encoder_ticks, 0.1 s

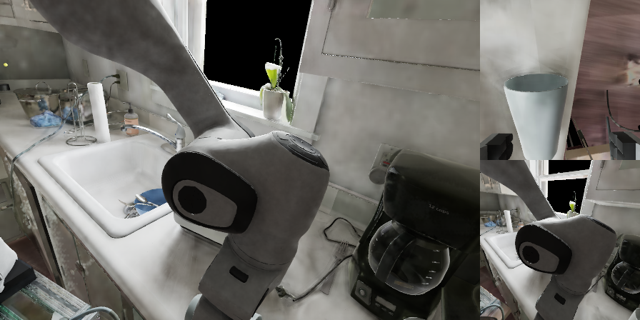R joints -65 22 -13 -121 2 134 62, 109 -535 130, -9 14 -99, -99 10 10, 78. Camera -109 -597 496, 85 31 -43, 39 -91 12
1308,2301,1900,672,2075,3568,2749,78

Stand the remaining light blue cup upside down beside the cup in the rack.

1386,2188,1870,430,1991,3856,2875,78
